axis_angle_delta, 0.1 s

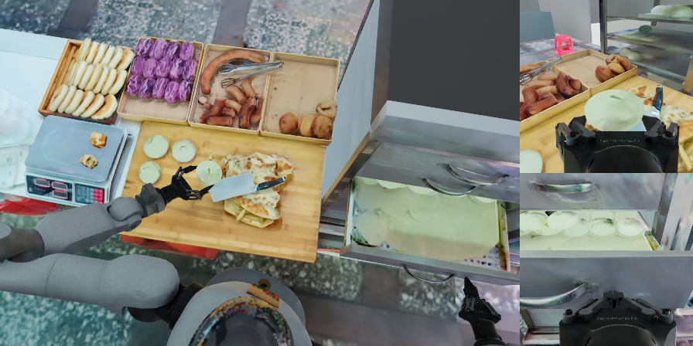R 358 -498 298, 84 20 -50, 24 -97 1, 1. L 358 338 182, 81 -42 -42, -46 -89 -1, 86. Camera 95 13 1254, 31 14 -94, 42 -91 0

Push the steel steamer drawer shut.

right position: 3.1 1.1 0.0; rotation: 0.43 0.44 -0.79 0.1; gripper: 0.2
left position: -0.8 3.0 -2.0; rotation: 0.01 0.06 1.00 7.4; gripper: 8.4
